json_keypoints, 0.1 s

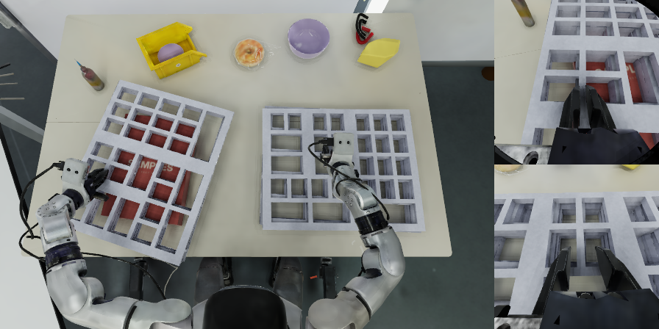R 425 -227 60, 78 -1 -63, -1 -100 0, 35. L 335 388 98, 72 -24 -65, -29 -96 3, 8. Camera 149 2 880, 26 1 -97, 1 -100 -1
{"right": {"points": [332.1, -226.7, 135.1, 425.6, -200.1, 59.7, 425.1, -254.6, 59.5]}, "left": {"points": [248.3, 417.1, 175.7, 330.9, 374.7, 98.4, 339.1, 401.5, 97.6]}}

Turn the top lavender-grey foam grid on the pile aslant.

{"right": {"points": [332.1, -226.7, 135.1, 425.6, -199.9, 59.7, 425.1, -254.7, 59.5]}, "left": {"points": [248.6, 419.4, 180.8, 334.8, 381.2, 105.9, 340.6, 400.3, 105.6]}}
